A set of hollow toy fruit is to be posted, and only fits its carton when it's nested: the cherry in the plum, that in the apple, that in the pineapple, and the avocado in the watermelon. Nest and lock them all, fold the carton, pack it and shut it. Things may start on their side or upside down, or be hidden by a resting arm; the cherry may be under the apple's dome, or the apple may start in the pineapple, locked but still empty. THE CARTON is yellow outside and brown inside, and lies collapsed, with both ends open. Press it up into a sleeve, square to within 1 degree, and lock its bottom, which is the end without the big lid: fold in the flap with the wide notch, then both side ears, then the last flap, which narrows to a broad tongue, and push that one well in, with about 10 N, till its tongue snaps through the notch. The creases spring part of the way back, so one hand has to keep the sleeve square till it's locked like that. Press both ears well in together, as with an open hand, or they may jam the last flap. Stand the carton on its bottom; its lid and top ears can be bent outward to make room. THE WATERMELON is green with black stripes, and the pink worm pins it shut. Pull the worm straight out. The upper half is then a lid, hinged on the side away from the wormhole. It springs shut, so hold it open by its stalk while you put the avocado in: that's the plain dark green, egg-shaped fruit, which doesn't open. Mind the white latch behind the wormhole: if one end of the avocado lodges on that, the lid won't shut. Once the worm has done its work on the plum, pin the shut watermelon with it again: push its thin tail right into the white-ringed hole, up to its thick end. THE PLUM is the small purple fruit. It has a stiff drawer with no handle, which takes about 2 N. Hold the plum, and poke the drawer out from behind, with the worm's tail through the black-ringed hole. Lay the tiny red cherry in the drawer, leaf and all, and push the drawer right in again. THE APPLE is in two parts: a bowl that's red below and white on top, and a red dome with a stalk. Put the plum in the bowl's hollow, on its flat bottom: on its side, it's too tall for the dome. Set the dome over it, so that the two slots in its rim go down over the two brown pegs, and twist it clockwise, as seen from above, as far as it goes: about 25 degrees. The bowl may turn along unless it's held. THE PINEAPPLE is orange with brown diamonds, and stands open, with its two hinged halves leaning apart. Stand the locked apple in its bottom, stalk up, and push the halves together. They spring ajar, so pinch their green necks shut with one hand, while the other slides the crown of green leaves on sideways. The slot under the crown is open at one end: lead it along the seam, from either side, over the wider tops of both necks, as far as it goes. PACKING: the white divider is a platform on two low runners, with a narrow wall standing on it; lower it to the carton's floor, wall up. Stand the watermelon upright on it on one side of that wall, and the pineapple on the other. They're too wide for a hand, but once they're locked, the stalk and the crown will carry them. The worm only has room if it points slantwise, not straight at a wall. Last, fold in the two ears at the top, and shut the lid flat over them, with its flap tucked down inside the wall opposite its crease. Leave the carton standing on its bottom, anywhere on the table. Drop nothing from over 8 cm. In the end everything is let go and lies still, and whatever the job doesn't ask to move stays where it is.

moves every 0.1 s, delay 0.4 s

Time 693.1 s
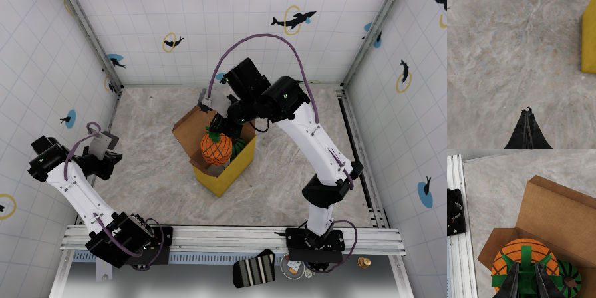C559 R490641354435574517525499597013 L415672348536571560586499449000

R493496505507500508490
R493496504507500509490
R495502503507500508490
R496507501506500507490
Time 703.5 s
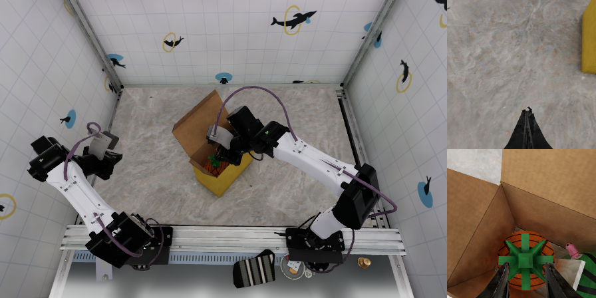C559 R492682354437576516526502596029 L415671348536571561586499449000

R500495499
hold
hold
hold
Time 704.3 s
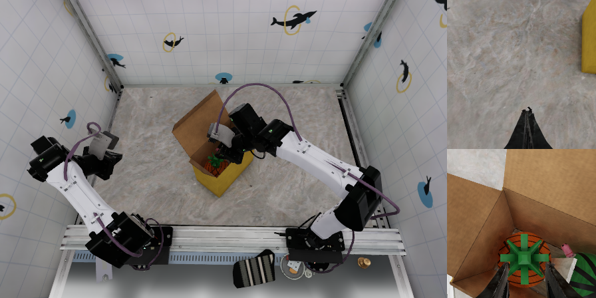C559 R493678354436575517526500597029 L415671348536571561586499449000

R520483493498510500500 L543493496511505490500
R531490491498517500500 L543498493509508492500
R529495492498518500500 L533499494507507494500
R535502493498522499500 L532499493505505494500
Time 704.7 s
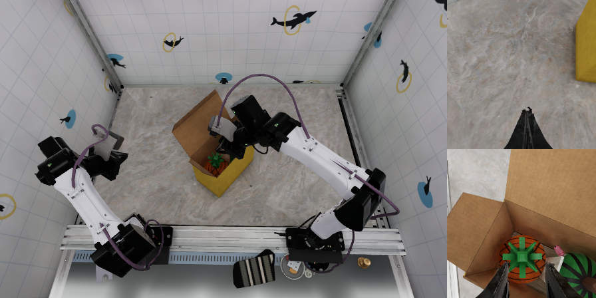C559 R494668354435574519527499596029 L422670347539566564586500448000

R537508495497525498500 L533498492504503495500
R541511495496528498500 L536501488502503496500
R543506495497529499500 L532503486500500498500
R530507498497522499500 L526504488498496500500
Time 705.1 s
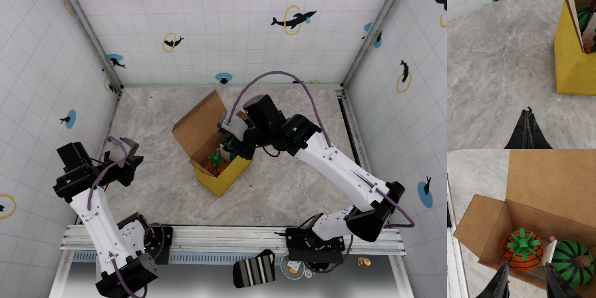C559 R501660351434571527537499593029 L435668344547558567581501442000

R516511501497515498500 L522505491497492500500
R505516504496509497500 L508503502499487500500
R501519504496506496500 L501501510501482500500
R500517503497504496500 L499499514502480500500
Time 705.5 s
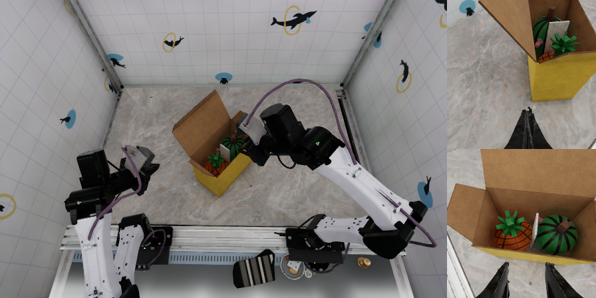C559 R513658348441570541557500582029 L450668336558555560572501430000

R500517503497503496500 L507498508503486499500
R499514502498502497500 L502496512504485498500
R499509502 L499496517505483498500
R498504502 L501496516505485498500
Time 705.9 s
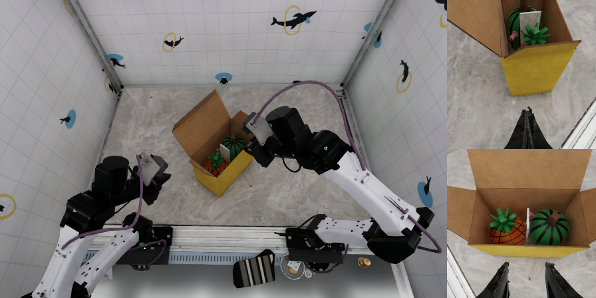C559 R516657348444570545563500578029 L458671329560560554568498427000

R498499502 L505497512504489498500
R498498501 L505497511504490498500
R498498501 L505496511504490497500
R499497501 L506495509504492497500
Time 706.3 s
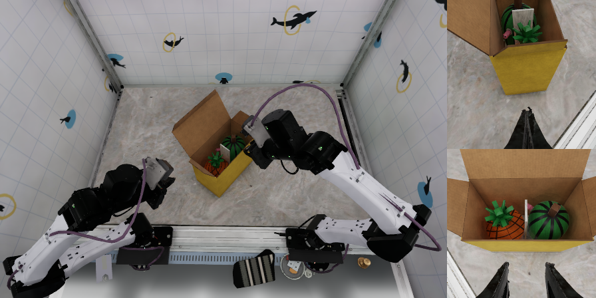C559 R517661348447573544565500576029 L460671327558561554569498428000

R499497501 L507496508504493497500
R499497501 L505495509504493498500
R499497501 L503495510505493497500
R499497501 L501494511505493497500
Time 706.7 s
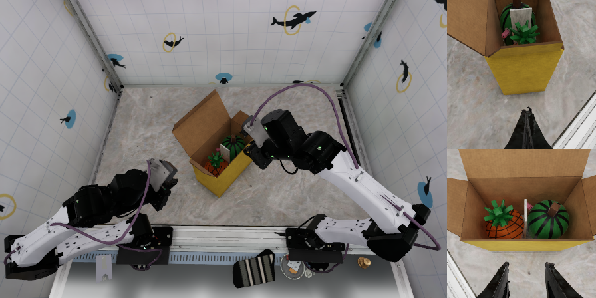C559 R517662348448573544565500576029 L463672326557561555571498429000

R499498501 L501494510505494497500
L501494510504494497500
L502494509504495497500
L502495508504496498500
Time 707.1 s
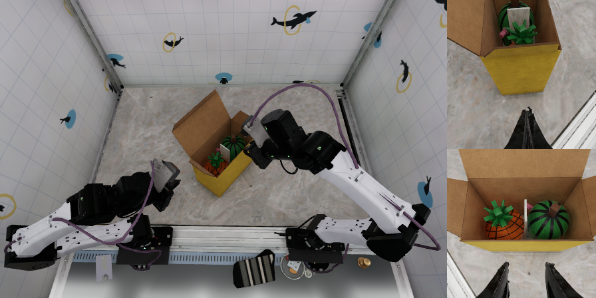C559 R516662348448573545565500576029 L464672325556562556571499430000

L502498506503497499500
L501500503
hold
hold
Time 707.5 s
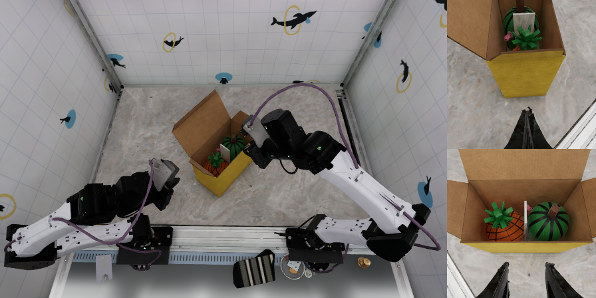C559 R516661349448572545565500576029 L464671327555560559574499432000

hold
hold
hold
R508503511502500502491 L508505506500501499500
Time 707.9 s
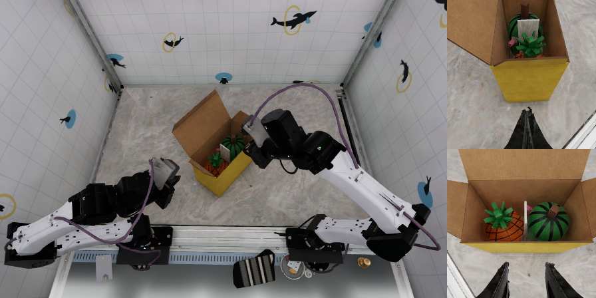C559 R516661349448572545565500576029 L464670328554558561575500434000

R516507524503500505491 L517509512501502497500
R522511533505500506495 L525512517501503496500
R515505523505497506500 L524506511502506496500
R510500521507494507491 L521504507501506497500
R510499524509493509491 L516505506501505498500
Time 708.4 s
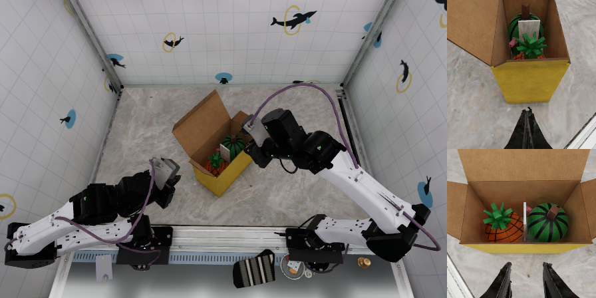C559 R517662351448572546566500575023 L465671329553557563576500436000

R516503530509495509495 L512512508499503500500
R511501522507495507500 L509511505499503501500
R508498523509493508494 L508505501499504500500
R508501527509493508494 L507498498500505499500
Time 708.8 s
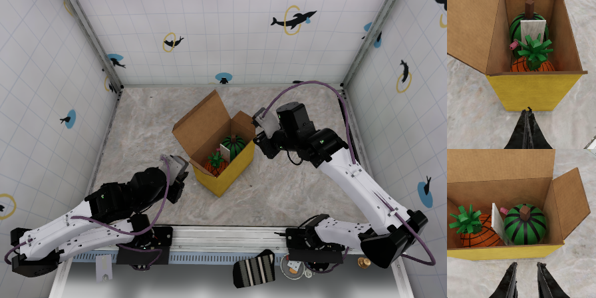C559 R525666361446568549568501573015 L470676334552557564577500437000

R513508532508494508500 L505496498500505498500
R507509538508496507496 L504497498500505499500
R499506540509496507500 L504498497500504499500
R494501528508496506500 L504498497500504499500
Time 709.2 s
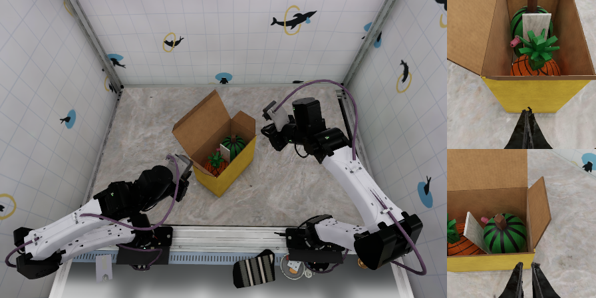C559 R531667370442561554568501573006 L471680336550559564578500438000

R488504523506497504500 L503498497500504499500
R482507520504497503500 L502498498500503499500
R477511521501497502500 L501498499
R476513518
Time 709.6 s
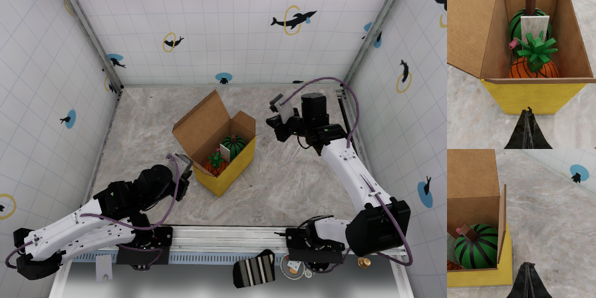C559 R535671380439555557568501573000 L471680337551558563578500437000

R480508516
R488498512502501502500
R491496512502502502500
R491496511
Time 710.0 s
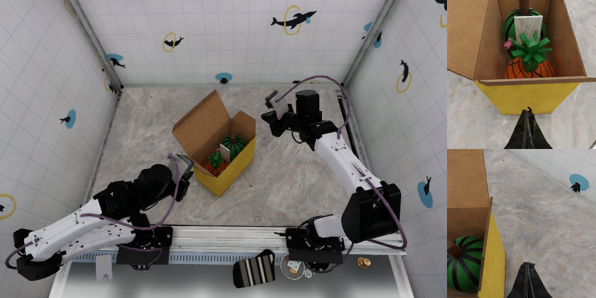C559 R532674388436551558567499575000 L472680336553559561576500435000

R490499510500501501500
R490500509
R491498509
R491498509500501500500
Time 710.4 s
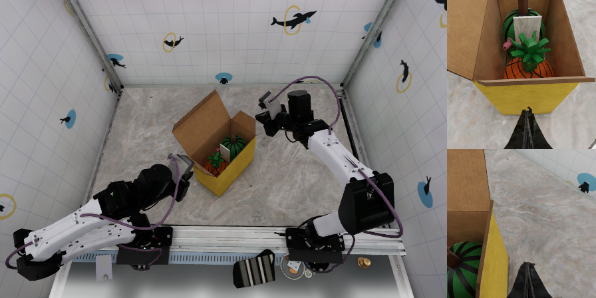C559 R527678391434551555565500576000 L473680336554558561575499434000

R491498509
R494497508
R496497506
R497495506
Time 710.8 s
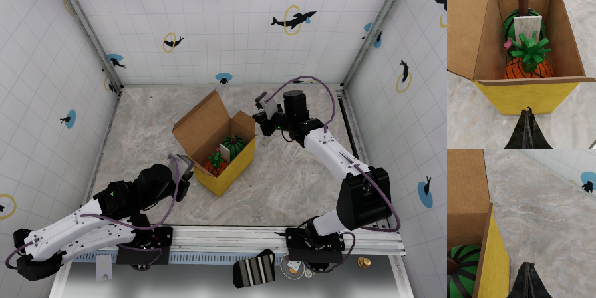C559 R524680392434552554564501577000 L472680336554558561575499434000

R497495505
R497495505
R497495505
R498496504
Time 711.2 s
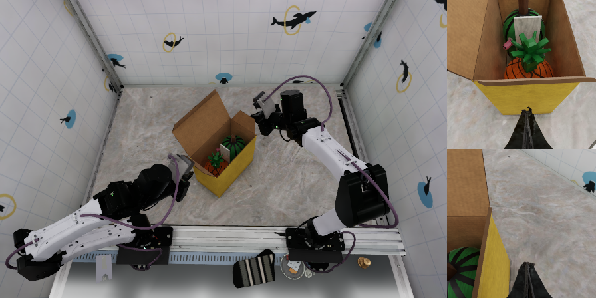C559 R523681393434553554564501577000 L472680336554558561575499434000

R499497503
hold
hold
hold
hold
